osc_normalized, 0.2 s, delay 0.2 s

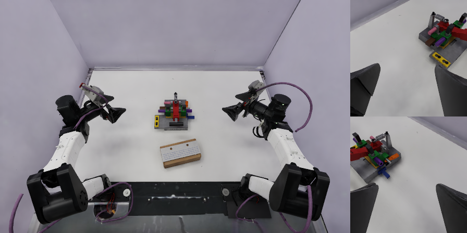R 347 -249 210, 70 69 -18, 70 -71 0, 90. L 343 263 207, 70 -70 -14, -70 -71 0, 90. Camera -109 13 853, 51 -1 -86, -1 -100 1

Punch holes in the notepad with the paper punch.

done
